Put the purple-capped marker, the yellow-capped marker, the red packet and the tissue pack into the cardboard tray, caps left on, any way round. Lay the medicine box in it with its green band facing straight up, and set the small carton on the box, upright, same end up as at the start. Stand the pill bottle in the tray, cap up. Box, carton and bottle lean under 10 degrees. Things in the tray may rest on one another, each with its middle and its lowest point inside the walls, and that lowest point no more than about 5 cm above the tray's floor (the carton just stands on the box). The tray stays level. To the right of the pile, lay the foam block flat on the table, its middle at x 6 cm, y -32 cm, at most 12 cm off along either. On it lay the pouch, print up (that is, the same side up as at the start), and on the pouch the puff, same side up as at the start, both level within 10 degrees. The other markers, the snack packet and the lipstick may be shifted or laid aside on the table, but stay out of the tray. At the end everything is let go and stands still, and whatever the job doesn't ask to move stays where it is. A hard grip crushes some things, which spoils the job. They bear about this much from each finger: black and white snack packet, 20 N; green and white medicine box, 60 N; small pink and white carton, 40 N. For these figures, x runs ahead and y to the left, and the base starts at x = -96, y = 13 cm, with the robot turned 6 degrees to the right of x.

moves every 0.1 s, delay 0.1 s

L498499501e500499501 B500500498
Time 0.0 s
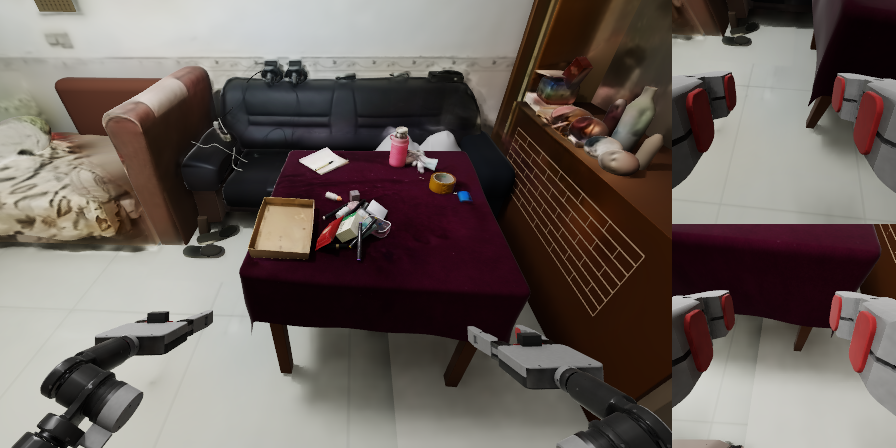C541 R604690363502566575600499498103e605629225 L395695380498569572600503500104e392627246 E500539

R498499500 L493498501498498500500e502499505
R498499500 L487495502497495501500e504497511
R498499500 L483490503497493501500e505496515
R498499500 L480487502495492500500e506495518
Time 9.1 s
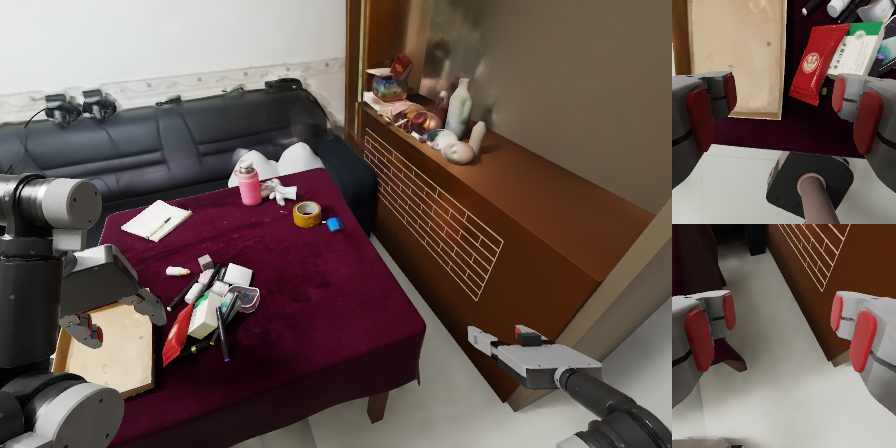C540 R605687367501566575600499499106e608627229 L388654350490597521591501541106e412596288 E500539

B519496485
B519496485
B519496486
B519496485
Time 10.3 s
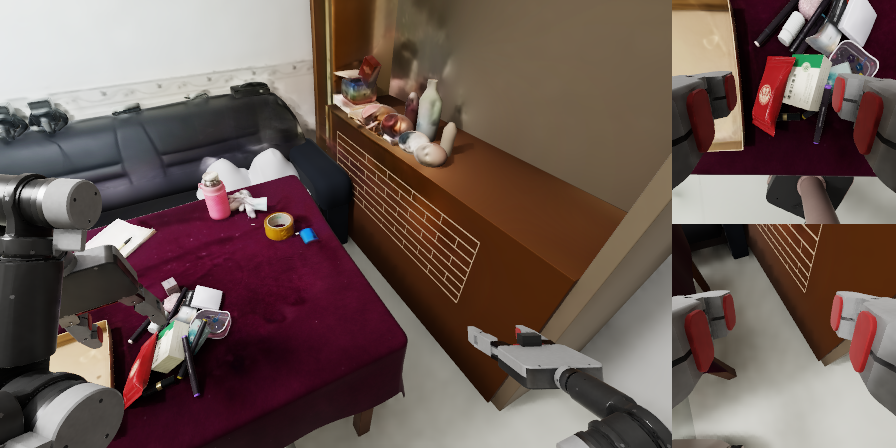C540 R606688365502566575600499498106e607627228 L389654350490597521592501540106e412597289 E500539

B519496485
B519496486
B519496486
B519496486
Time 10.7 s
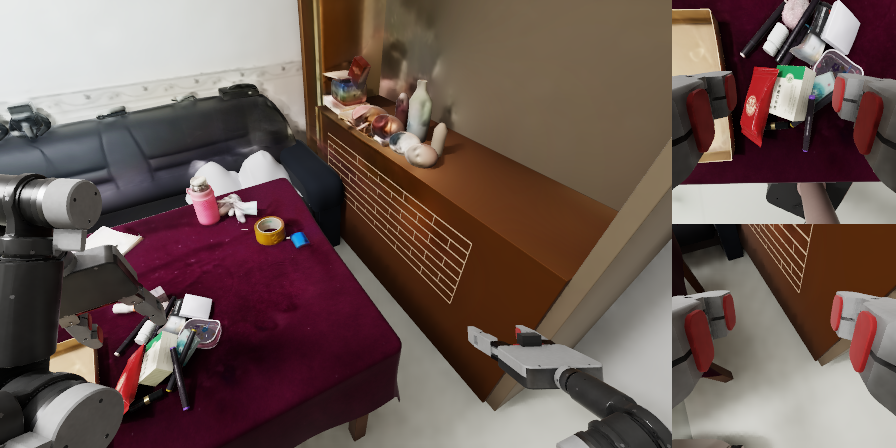C539 R605688368502566575600499498106e606627231 L388654352490597521591501541106e411596291 E500539

B519496485
B514497489
B510498493
B505499496
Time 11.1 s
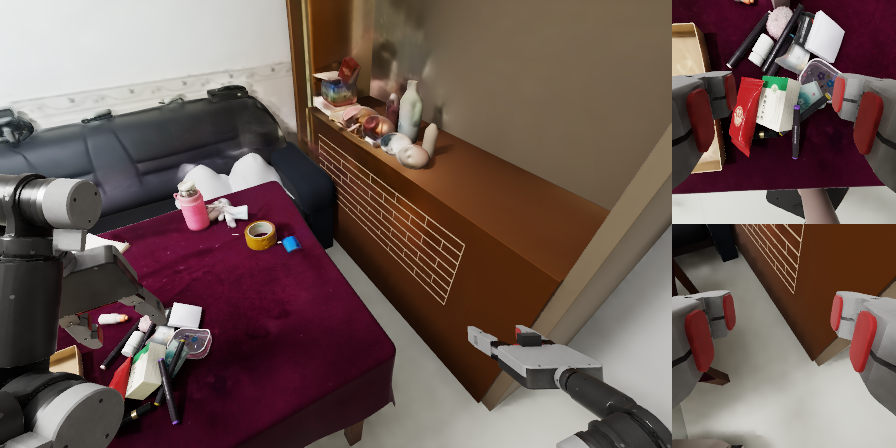C540 R603685367502566575600499498106e604625229 L386652351490597521591501540106e409594289 E500539

hold
hold
hold
hold
E790564
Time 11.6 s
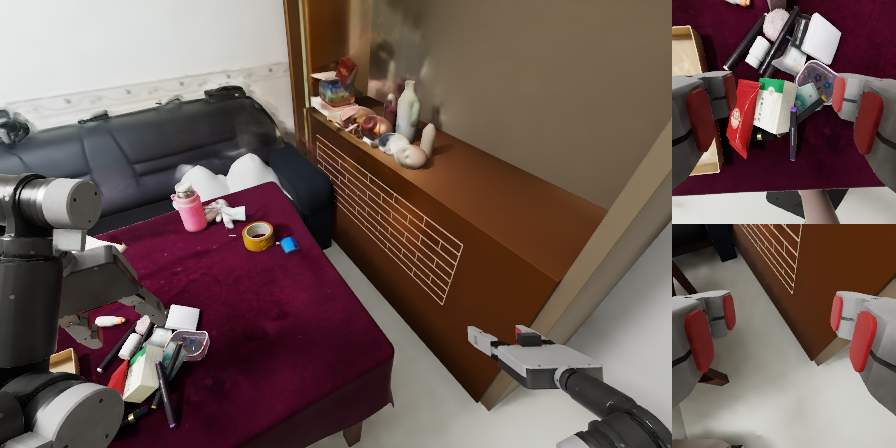C540 R602685367502566575600499498106e604625229 L385652350490597521591501541106e408594289 E509542

E790564
E745524
E676501
E605500
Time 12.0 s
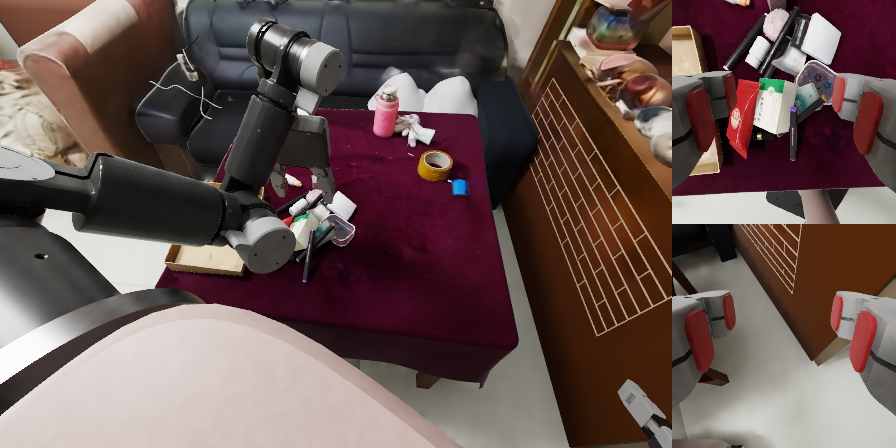C552 R663685275546566559579499439106e582625164 L479652392504597523598501478106e461594329 E542552

E532500
hold
hold
hold
